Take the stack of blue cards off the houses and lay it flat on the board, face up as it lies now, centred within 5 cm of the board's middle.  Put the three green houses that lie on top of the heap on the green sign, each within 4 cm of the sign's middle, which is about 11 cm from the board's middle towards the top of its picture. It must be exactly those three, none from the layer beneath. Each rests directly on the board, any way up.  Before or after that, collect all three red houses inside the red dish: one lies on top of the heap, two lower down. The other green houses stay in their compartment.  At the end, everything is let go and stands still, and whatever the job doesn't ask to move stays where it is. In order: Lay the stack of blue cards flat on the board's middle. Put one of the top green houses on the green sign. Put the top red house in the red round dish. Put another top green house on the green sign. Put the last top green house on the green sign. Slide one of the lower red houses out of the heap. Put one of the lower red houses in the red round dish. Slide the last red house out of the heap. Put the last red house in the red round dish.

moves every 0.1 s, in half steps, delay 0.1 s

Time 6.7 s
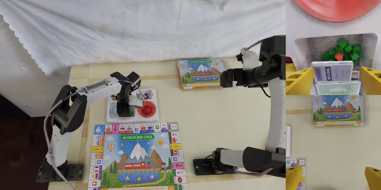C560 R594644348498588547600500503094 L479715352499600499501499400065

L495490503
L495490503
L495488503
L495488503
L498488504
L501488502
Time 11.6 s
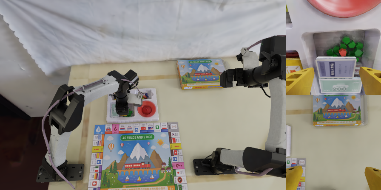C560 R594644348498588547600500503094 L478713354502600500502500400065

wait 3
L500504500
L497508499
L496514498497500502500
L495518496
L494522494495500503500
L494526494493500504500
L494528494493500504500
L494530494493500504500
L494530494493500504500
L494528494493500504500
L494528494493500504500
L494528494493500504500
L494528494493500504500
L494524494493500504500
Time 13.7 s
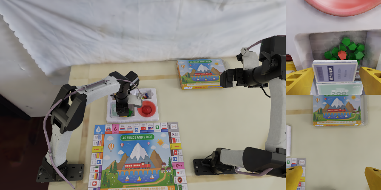C560 R594644348498588547600500503094 L478716353500600498503498400065

L499502498
L499502496
L499502496
L498502497
L498502497500500500495
L499502496500500500495
L498502494500500500492
L498502494500500500492
L497502495500500500492
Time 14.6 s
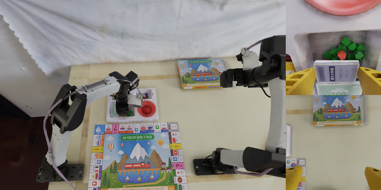C560 R594644348498588547600500503094 L478716353500600498503498400060

L497502495500500500495
L497502495498500501495
L499492496500500500506
L502482499503500498500
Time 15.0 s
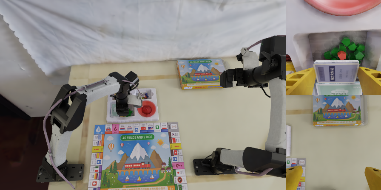C560 R594644348498588547600500503094 L478717353500600498503498400059

L504464502506500494500
L506446506511500491500
L509430511516500487500
L514416514519500485500
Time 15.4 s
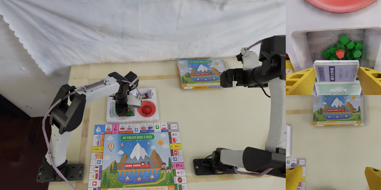C560 R594644348498588547600500503094 L477716353500600499503499400060

L514426514517500486500
L512446514512500490500
L509464511507500493500
L508468509508500494500
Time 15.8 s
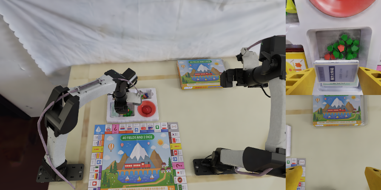C560 R594644348498588547600500503094 L478710353504600503503503400060

L508468509508500494500
L508468509508500494500
L508470509507500496500
L508474509507500496500
L507482507
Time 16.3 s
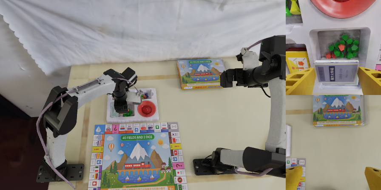C560 R594644348498588547600500503094 L478708354505600505503504400060

L506488506
L505490504
L503494505
hold
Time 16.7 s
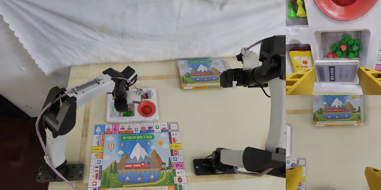C560 R594644348498588547600500503094 L479706355507600506503506400060

hold
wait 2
L505500485500504500500
L510496472500508500500
L521494434499522503500
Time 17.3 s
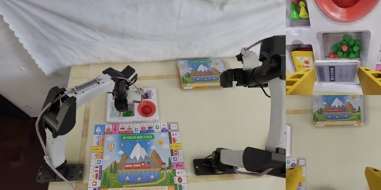C560 R594644348498588547600500503094 L480705355508599507503507400060

L533498397498536504500
L542510360497556509500
L542518343496570512500
L540526335497582517500
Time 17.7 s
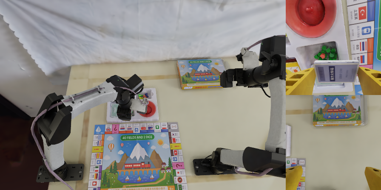C560 R594644348498588547600500503094 L486702338508600506483507402060

L534530334498590518500
L526532332500594522500
L519534332503594522500
L511540342503588522500
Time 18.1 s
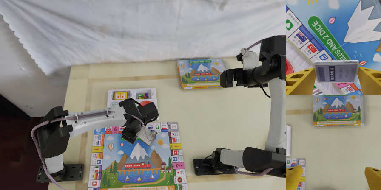C560 R594644348498588547600500503094 L496704310504600503440505420060

L503546352504580524500
L486566402504554524500
L473590444502532525500
L463598481502516525500
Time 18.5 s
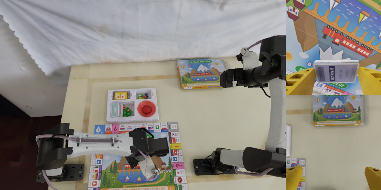C560 R594644348498588547600500503094 L500706286500600505414502449060

L468592499502508521500
L478568503502506513500
L488554503503506508500
L484548501501506509500
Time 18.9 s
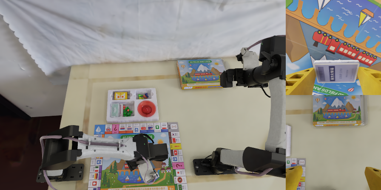C560 R594644348498588547600500503094 L499714286498600507413501451059

L478546500500504512500
L474544498500504514500
L476542499500504514500
L476542499500504514500
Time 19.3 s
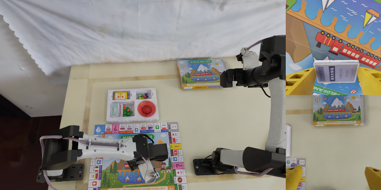C560 R594644348498588547600500503094 L500715287499600508413503452059

L477542498500504514500
L479536497499504513500
L487520499500504507500
L496506498
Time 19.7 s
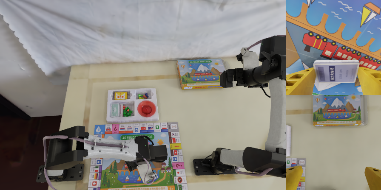C560 R594644348498588547600500503094 L497719287493600507412498452059

hold
hold
hold
L500500500500500500514
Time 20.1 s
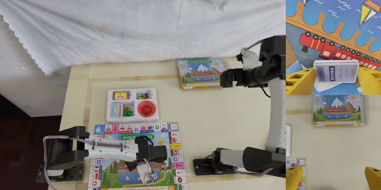C560 R594644348498588547600500503094 L497720287493599508412497453059

L500500500500500500513
L504484499498500494507
L510468501500500488500
L513452501502500484500
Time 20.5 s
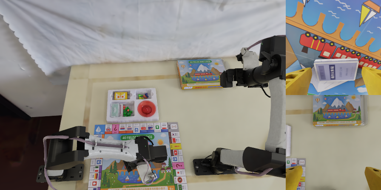C560 R594644348498588547600500503094 L497720287493599508412497453072

L518436502501498480500
L519418521502496477500
L515410541500492478500
L500416587500484481500
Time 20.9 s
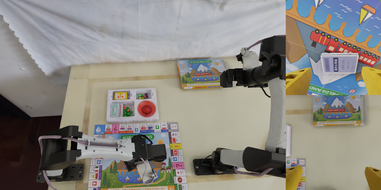C560 R594644348498588547600500503094 L498714287499600508411503454072

L486422631497474485500
L470440654494472487500
L464456653491476489500
L461468648489480491500
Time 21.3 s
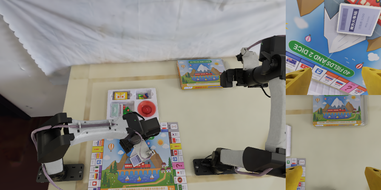C560 R594644348498588547600500503094 L493708308500600507420504440072

L464478646488482489500
L465494643486484490500
L463504637484486494500
L474498620487492492495
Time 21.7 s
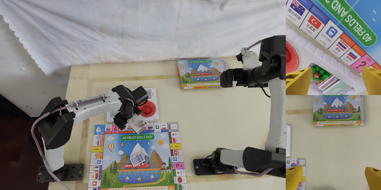C560 R594644348498588547600500503094 L484707333501600502430502429072

L485492608490496488495
L495488575494502487492
L501490552494504487492
L502496525493506490492
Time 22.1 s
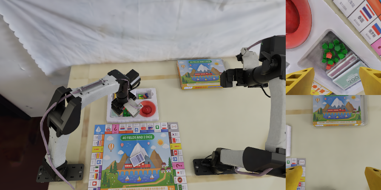C560 R594644348498588547600500503094 L480708350503600497433500426063

L503504515494504492492
L499514510496502493492
L498520508494500494492
L494526506494500494492
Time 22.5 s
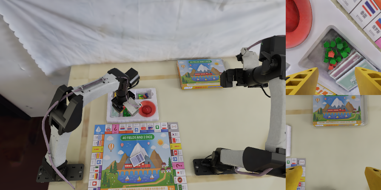C560 R594644348498588547600500503094 L480710352504600496430500428051

L492532503493498497492
L495524503495498496492
L500516507497498495492
L499508506498498494492
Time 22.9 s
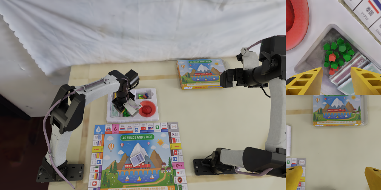C560 R594644348498588547600500503094 L480714352505600495430500429038

L498504504497496495492
L496502501495496496492
L497500502495496496492
L497500502495496496494
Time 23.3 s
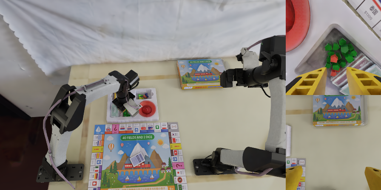C560 R594644348498588547600500503094 L481715353505600496429501429026

L497500502495496496500
L497500502495496496500
hold
hold
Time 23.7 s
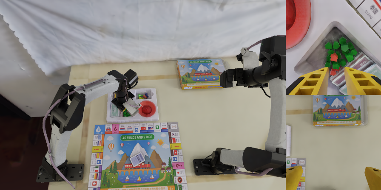C560 R594644348498588547600500503094 L480715353507600495430501428022

hold
hold
hold
L501496502
